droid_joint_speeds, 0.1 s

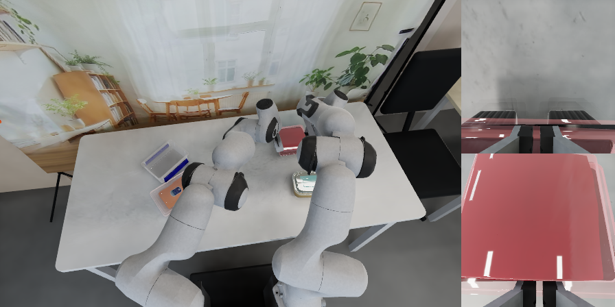R joints -18 49 -3 -85 24 126 -85, 665 -417 77, 1 31 -95, 100 7 4, 5. L joints -32 67 -5 -55 -12 133 -74, 657 -265 76, 3 -30 -95, 100 6 1, 6. Camera -131 20 1182, 55 -4 -83, -10 -99 -2

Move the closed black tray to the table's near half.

[0.00, -0.03, -0.01, 0.03, -0.01, -0.05, 0.02, 0.90, 0.00, -0.01, 0.01, 0.05, 0.01, -0.05, -0.01, 0.91]
